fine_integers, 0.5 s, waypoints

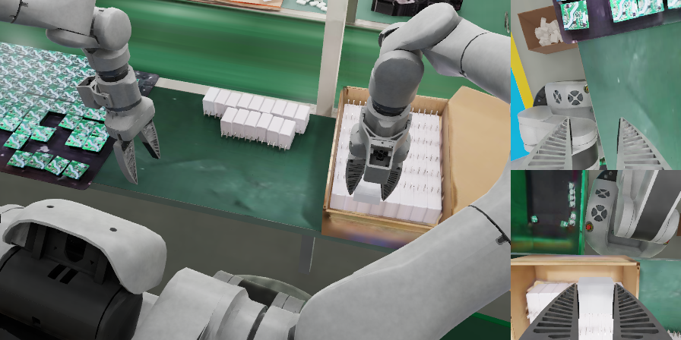R 517 -181 135, 10 1 -100, -16 99 -1, 53. L 442 280 91, -1 -9 -100, 100 -9 0, 72. Camera -192 -234 949, 62 25 -75, 38 -93 0
51683,-18123,13452,-2393,30367,13,5341,44155,28031,9064,22716,20757,-1111,7154

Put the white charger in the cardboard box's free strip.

51674,-19495,13560,-2653,30340,89,4739,44181,28038,9075,22706,20752,-1102,7174
